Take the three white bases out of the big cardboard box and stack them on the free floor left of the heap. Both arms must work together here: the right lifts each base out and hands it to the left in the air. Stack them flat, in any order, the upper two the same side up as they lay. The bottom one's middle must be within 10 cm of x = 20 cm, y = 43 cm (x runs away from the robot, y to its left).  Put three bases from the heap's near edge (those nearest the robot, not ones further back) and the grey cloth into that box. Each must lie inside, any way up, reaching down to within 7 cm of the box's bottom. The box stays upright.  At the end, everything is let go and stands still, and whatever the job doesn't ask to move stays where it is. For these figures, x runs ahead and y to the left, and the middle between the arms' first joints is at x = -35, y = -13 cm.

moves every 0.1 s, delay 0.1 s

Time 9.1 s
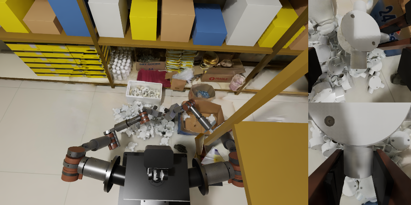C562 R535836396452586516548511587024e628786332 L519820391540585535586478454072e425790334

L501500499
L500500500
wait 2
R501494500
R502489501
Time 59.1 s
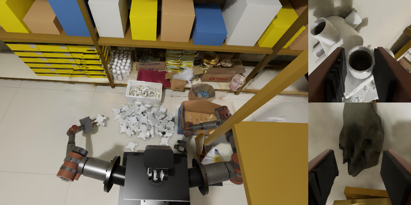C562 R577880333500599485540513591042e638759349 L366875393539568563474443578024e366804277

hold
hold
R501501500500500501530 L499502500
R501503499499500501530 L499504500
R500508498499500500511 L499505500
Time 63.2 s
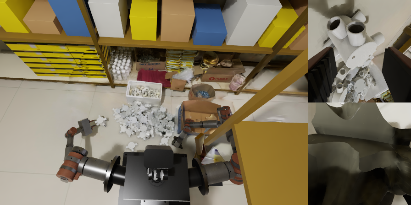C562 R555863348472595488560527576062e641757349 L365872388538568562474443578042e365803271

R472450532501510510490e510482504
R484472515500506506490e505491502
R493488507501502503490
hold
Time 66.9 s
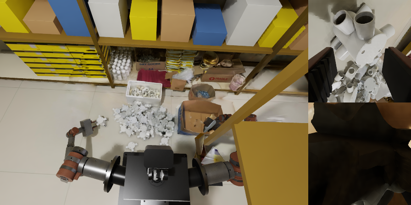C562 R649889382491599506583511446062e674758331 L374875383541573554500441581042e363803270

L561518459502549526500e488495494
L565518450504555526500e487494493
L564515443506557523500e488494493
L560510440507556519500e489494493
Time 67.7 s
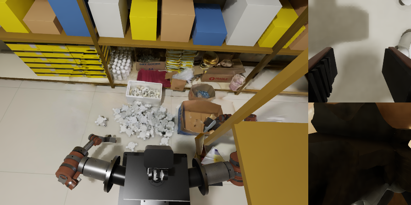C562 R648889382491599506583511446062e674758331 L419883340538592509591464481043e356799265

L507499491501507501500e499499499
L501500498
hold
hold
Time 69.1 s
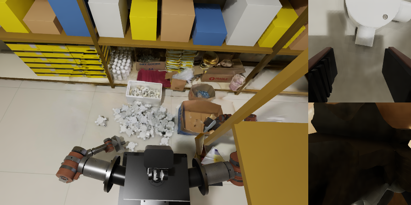C562 R648889382491599506583511446062e674758331 L442887333528595508538497407043e358801282

L506500499502507501500e501500506
hold
hold
hold
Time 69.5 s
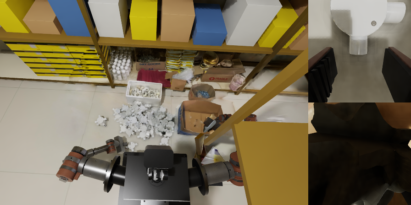C562 R648889382491599506583511446062e674758331 L443887333528596509532499405043e359802285

hold
L501510500e503502500
L502527502e509505502
L503529503500501500500e511506502
L501514502e506503502
L500503500
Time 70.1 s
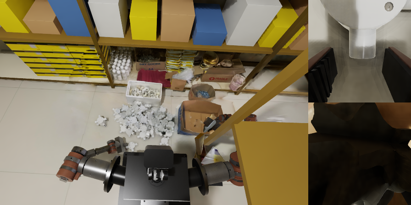C562 R648889382491599506583511446062e674758331 L443897334527596508531500405043e361803286

hold
hold
hold
R500505500 L502501500500500500493
R500510499 L504502500500500500493
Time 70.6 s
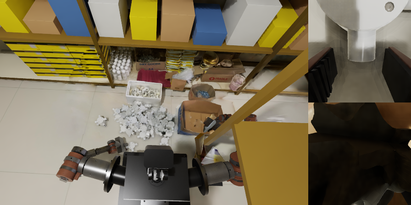C562 R648889383490599506583512445062e673759331 L443897334527596508531500405039e362803286

R500511499 L505502501
R500511499 L504502501
R500509499 L502502500
R500507499 L501502500
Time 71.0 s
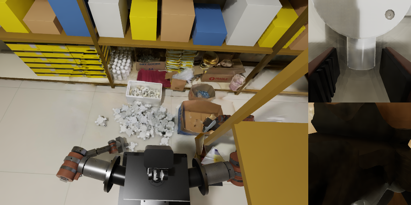C562 R648893383490599506583512445062e671762331 L444898334527596508531500405037e363804286

R500504499 L501502500500500500494
R499503500 L500501500500500500494
R500502500500500501514 L500500501500500500466
R500501500500500501511 L500500500500500500467
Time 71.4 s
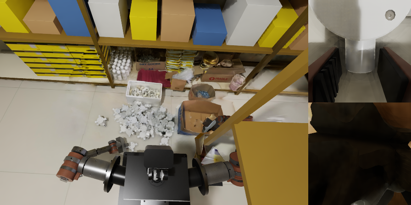C562 R647895383489599506583512446065e670763331 L445898334527596508531500405024e363804286

R501500500500500500507 L500500500500500500477
L500500500500500500477
L500500501500500500477
hold
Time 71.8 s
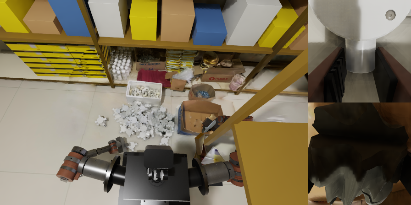C562 R647895383489599506583513445073e670763330 L445898334527596508531500405024e363804286

R500494499 L500496500
R500488500 L500491500
R501486501 L501489500
R500486501 L500489500
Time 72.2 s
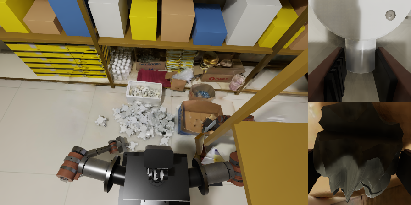C562 R647891383489599506583513446073e672760331 L446895334528596509531499405024e363804286

R500486501 L500490500
R501486501 L500490500
R501486501 L500489500
R501486501 L500489500
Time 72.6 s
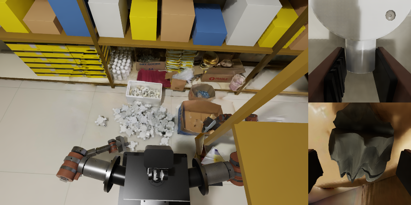C562 R647886383489599506583513446073e675756331 L446891334528596509531500405024e362803286

R500492501 L500494500
R500497501
hold
hold
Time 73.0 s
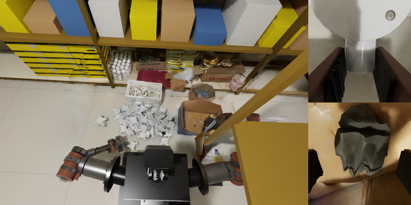C562 R647884383489599506583513446073e676754331 L446889334528596509531500405024e365804288

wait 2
L531486499496496495490e516507507
L586456495488489487490e545518520
L598444494487490485490e553518524
L551468499495497492490e528508513
L512492501
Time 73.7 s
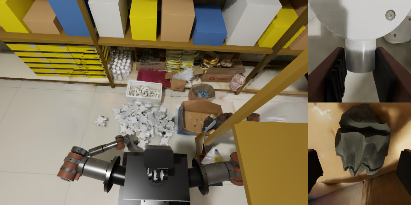C562 R647884383489599506583513446073e676754331 L475872331542591499540480410024e376808293

hold
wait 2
L511495507499497500490e511502506
L540481526496490498490e537505524
L573460544494485495490e566502544
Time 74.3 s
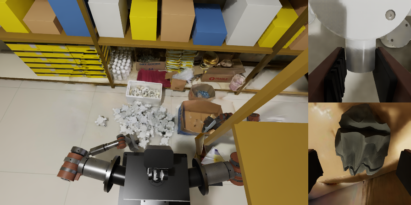C562 R647884383489599506583513446073e676754331 L480871335540591499546478414024e386808299

L589441548494484495490e581494554
L584436540494487496490e578485550
L558451524496493497490e553485534
L524478510499497498490e521492514
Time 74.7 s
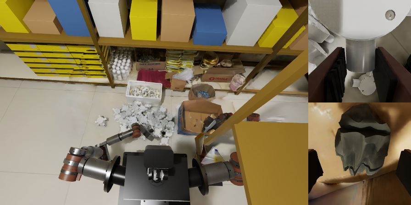C562 R647884383489599506583513446073e676754331 L513847350547588499559467426024e410806313

L505496502
hold
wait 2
R483491505501496502500e498498503
R442465519503484505500e492491511
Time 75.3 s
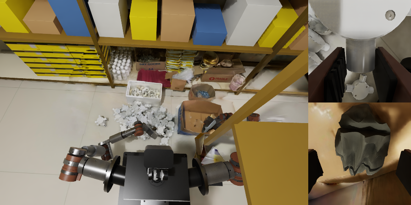C562 R646883383489599506584513447073e676753332 L514846350547588499560467427024e414805316

R402431533507471507500e485483520
R383402541512463507500e481475525
R392390539517462504500e480472525
R417398531518468501500e483473520
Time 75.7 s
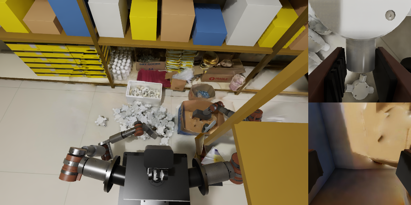C562 R603846398477597512597524496073e671745339 L514846350547588499560467427024e414805316

R451431519513480500500e489481512
R482471508506493500500e496492505
R498495502
hold
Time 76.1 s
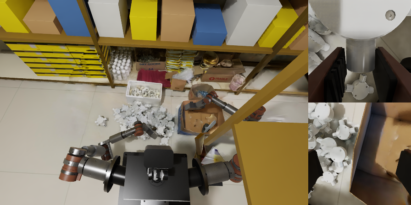C562 R589828404474595519596523517073e666740344 L514846350547588499560467427024e414805316

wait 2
R485505487499496499500e493507502
R449516456498486498500e477524506
R410522421498477500500e458545507
R391517400500474503500e445560502
